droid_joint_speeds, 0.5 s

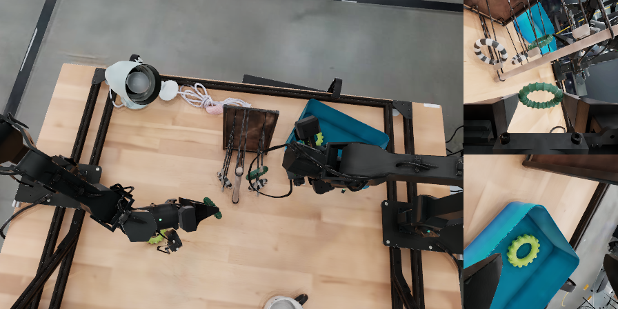R joints -6 90 62 -45 33 -41, 135 -148 149, 57 18 -80, 69 42 59, 79. L joints -22 92 28 39 -40 94, -42 73 135, 32 -89 -32, -24 -40 88, 62. Camera -168 18 910, 32 2 -95, 11 -99 2

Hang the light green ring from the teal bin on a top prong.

[-0.75, 0.30, 0.33, -0.35, -0.74, 0.44, 0.00, 0.22, 0.07, 0.00, 0.17, 0.19, 0.15, 0.72]
